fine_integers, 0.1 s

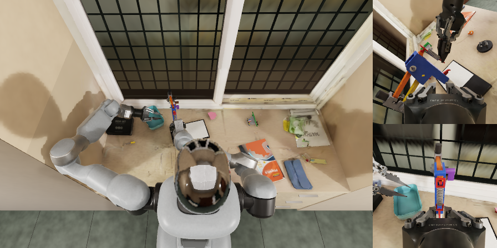R 503 114 231, 77 18 -61, 21 -98 -1, 16. L 528 203 240, 15 -85 -50, -76 23 -61, 22. Camera -151 26 1309, 50 2 -86, 0 -100 -2
50312,11361,23062,-27113,-2867,-13345,1637,52793,20325,24029,11471,-22100,13678,2203

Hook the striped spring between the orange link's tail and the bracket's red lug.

50601,11495,22596,-27111,-2882,-13276,0,52793,20325,24030,11462,-22120,13673,2243
